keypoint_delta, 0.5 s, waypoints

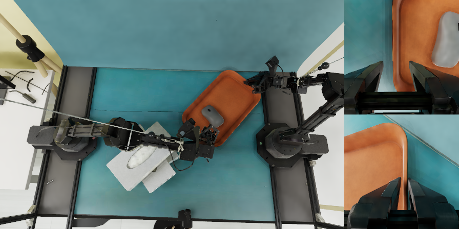R 371 985 513, -73 58 35, 62 36 70, 8. L 124 956 221, -3 90 43, 64 -32 70, 38. Camera 1021, 0 95 33, 100 0 0

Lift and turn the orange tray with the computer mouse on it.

R500500500505503506495497494 L494542523489502495505494511
